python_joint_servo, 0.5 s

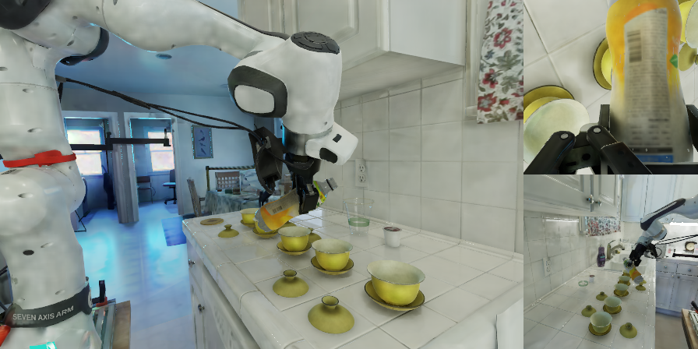R joints -7 -4 -26 -127 42 113 -32, 498 -149 164, 30 55 -78, 26 74 63, 63. Camera 149 -623 280, 47 88 -9, 88 -47 -5
arm.servo_j([-0.116, -0.064, -0.456, -2.215, 0.738, 1.980, -0.566])
arm.gripper.move(0.063)

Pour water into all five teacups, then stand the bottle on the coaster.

arm.servo_j([-0.103, -0.248, -0.419, -2.390, 0.728, 2.383, -0.771])
arm.gripper.move(0.023)
